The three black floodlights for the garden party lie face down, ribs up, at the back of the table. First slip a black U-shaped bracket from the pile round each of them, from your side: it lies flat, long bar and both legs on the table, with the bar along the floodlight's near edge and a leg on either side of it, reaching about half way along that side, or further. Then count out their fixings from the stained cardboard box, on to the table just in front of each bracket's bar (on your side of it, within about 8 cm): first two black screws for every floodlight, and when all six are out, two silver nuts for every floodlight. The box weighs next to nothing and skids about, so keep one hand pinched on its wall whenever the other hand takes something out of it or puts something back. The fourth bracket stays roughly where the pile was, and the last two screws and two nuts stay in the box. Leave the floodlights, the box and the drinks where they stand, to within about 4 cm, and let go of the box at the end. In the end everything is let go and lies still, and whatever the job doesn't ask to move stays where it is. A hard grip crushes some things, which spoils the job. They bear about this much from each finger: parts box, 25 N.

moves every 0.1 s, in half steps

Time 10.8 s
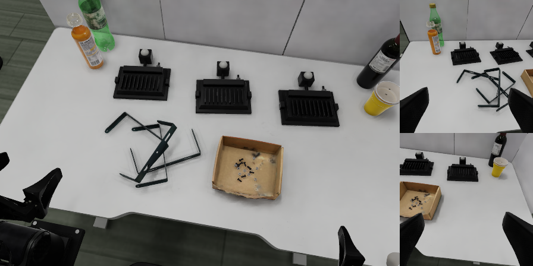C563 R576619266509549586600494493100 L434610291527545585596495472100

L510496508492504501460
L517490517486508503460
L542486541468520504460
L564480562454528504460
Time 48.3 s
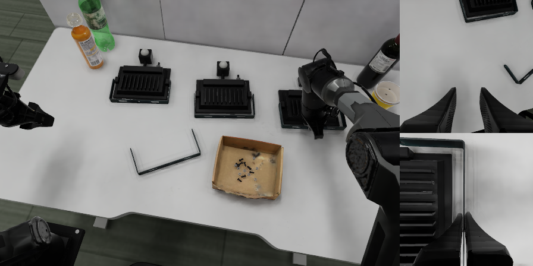C563 R583670341530595497497498400002 L418636327530591528593479471029

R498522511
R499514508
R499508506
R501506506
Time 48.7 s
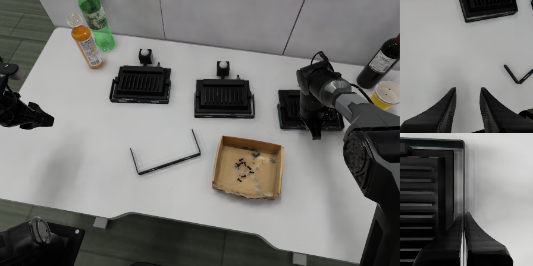C563 R583673342530596498497499400002 L418636327530591528593479471029

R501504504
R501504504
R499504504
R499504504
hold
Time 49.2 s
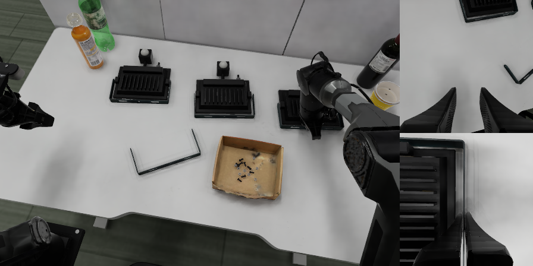C563 R583673343529596499497500400002 L418636327530591528593479471029

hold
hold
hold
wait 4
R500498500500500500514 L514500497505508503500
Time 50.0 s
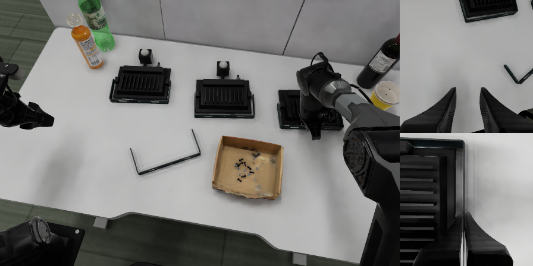C563 R582674343529596499498500400004 L418636327530591528593479470029

R500500500500500500509 L526502495509518506500
R500492498 L553506490523542516510
R500484498 L577510486533560523510
R496460491498498500500 L595514485542574531491
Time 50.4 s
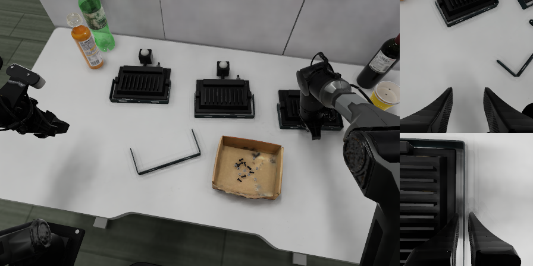C563 R583673343529596499497500400011 L428637324530590531584491446035

R493438485498494500500 L603514483545580535487
R471420465491474506525 L603516483548582538494
R450416446486456511525 L601516484548582542500
R420426427481430516513 L601518484549582546500
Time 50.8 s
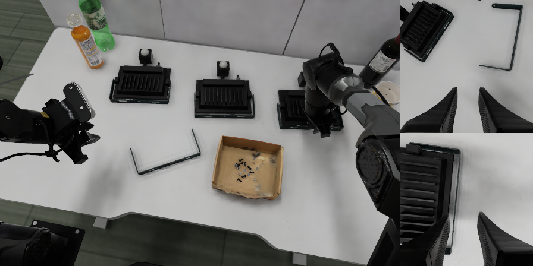C563 R579661338527596500512497401035 L447640320529588538546522414026

R400436419477412518500 L603518483549578546500
R391454414477400520500 L603518485547576544500
R389466413480398522500 L605520485547576544500
R389480413484396521500 L605524485545576549500
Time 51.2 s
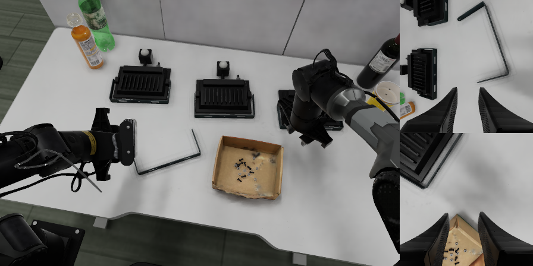C563 R563654323517599499562489422036 L464644316525585547493550414026

R389490417488396523500 L607526483544576551500
R395508424492400522500 L607526485544576553500
R398520429496404521500 L607524487545574555500
R419524448499426518500 L609522486543574557500
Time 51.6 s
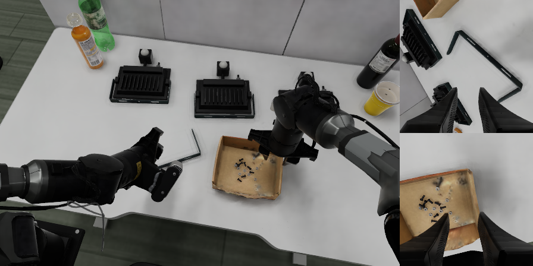C563 R550655311507600499592493461036 L479649313522581554447557437026

R438524462503446514500 L609522486543574559500
R460512483504472509500 L609522484542574562500
R477502494503488508500 L609524484542574565500
R486494501503494506500 L605524485540568564500
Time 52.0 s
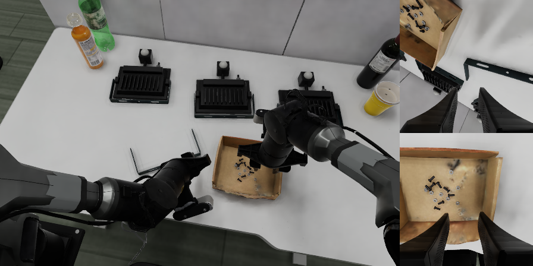C563 R543659307503600500598497482036 L499655310519575564409538484026

R488494500501496504500 L599524484538564564500
R489494498 L575518488532550551500
R489494498 L555512492523538538500
R490494500 L530504497514522520500
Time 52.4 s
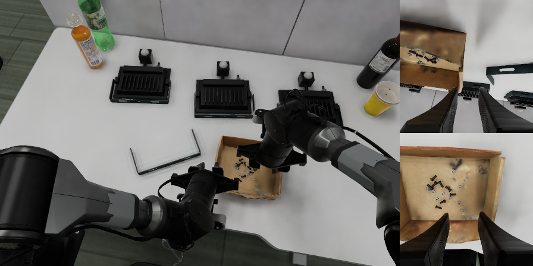C563 R543659307502600500598498483036 L511660307517570569402512513026

R494494501 L516498499508512511500
R496496501 L506496501505506503500
L506496501504504501500
L504496499
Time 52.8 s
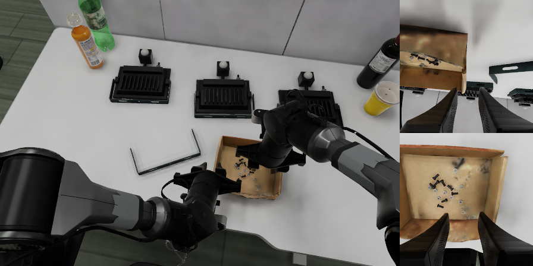C563 R542658306501600500599499483036 L512660308517570570402509516026

L504496499
L504496499
hold
hold
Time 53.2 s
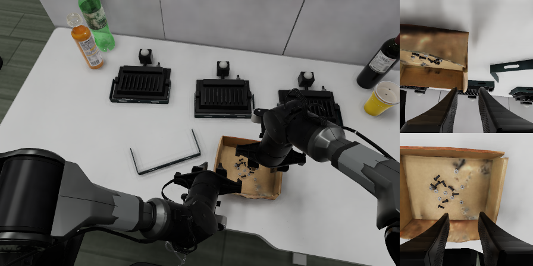C563 R542658307501600500599499483036 L512659307518569570402509517026

hold
hold
L502506500500500500509
L504510499500500500509
L508518499500500500493
